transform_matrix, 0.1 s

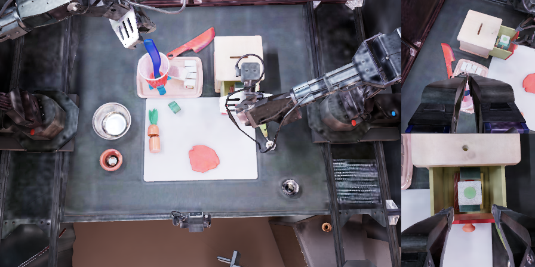R 27 -152 127, 54 -3 -84, -1 -100 4, 46. L 135 93 347, 21 -59 -78, -94 -33 0, 0. Camera -307 -7 1070, 24 -1 -97, -3 -100 1
right matrix: 0.842 -0.009 0.539 0.027 0.012 -0.999 -0.034 -0.152 0.539 0.035 -0.842 0.127; gripper: 0.046
left matrix: 0.257 -0.944 0.207 0.135 -0.740 -0.330 -0.586 0.093 0.622 -0.003 -0.783 0.347; gripper: 0.000

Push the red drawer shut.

right matrix: 0.842 -0.010 0.539 0.024 0.003 -1.000 -0.023 -0.147 0.539 0.021 -0.842 0.131
left matrix: 0.256 -0.944 0.208 0.135 -0.741 -0.330 -0.585 0.093 0.621 -0.004 -0.784 0.347
